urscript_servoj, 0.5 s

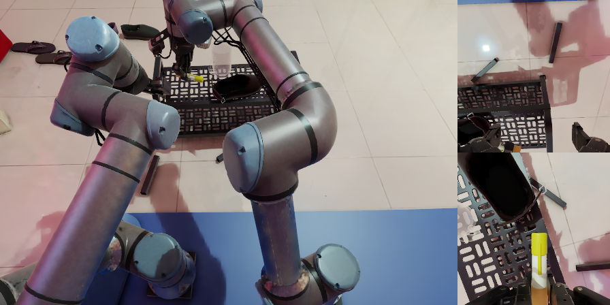R joints 118 -61 54 -87 -88 -49, 572 227 343, 5 6 -100, -97 22 -4, 21. L joints 72 -126 112 -103 -81 -16, 376 291 435, 48 0 -88, -2 100 -1, 87. Camera -177 37 985, 56 3 -83, 5 -100 0
servoj([2.0510, -1.0568, 0.9374, -1.5230, -1.5424, -0.8547]) # right
rq_move(194) # right
servoj([1.2585, -2.2002, 1.9574, -1.7975, -1.4221, -0.2812]) # left
rq_move(0) # left

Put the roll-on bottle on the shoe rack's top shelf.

servoj([2.0252, -0.7135, 0.5629, -1.4115, -1.5803, -1.2274]) # right
rq_move(254) # right
